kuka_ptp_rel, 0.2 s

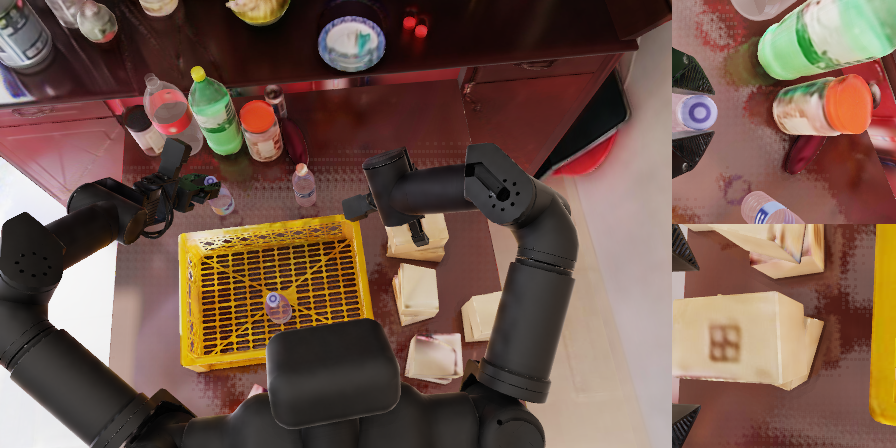R joints 64 -159 -41 -102 -52 56 39, 455 -239 168, 3 -33 -94, 100 8 0, 103. L joints 64 136 28 -89 107 6 -4, 596 253 180, 51 -35 -79, -56 -83 0, 31. Camera 17 -20 1313, 37 -2 -93, -9 -100 -2

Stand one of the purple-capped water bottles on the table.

R: GRIP(102.6)
L: PTP_REL {A1 1.00, A2 0.28, A3 0.06, A4 0.62, A5 -0.07, A6 -0.64, A7 -0.05}
L: GRIP(23.4)
